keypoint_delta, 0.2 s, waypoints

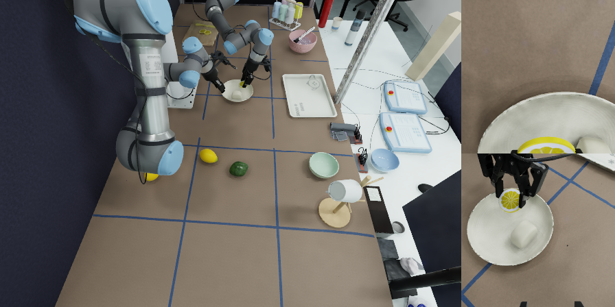R -57 818 974, 33 91 24, 58 0 -81, 48. L 76 938 1162, -34 94 -5, 13 -1 -99, 57. Camera 1000, 0 82 57, 100 0 0

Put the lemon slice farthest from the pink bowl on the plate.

R500500500502501496497500503 L499502497498500513501499490
